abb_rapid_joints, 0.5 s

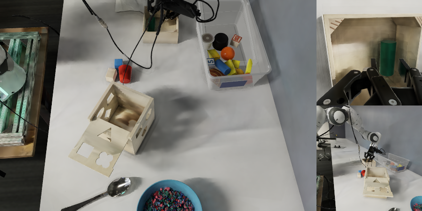R joints 1 36 14 -87 -1 101 -68, 581 156 48, -39 4 -92, -91 11 40, 40. Camera 530 -640 884, 3 46 -89, 100 -7 0
MoveAbsJ [1.5,35.6,13.6,-86.8,-0.8,100.6,-68.2], vmax, fine, tool0;
g_MoveTo 39.7;

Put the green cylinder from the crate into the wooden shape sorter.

MoveAbsJ [1.2,34.3,13.6,-92.2,-0.8,106.1,-68.6], vmax, fine, tool0;
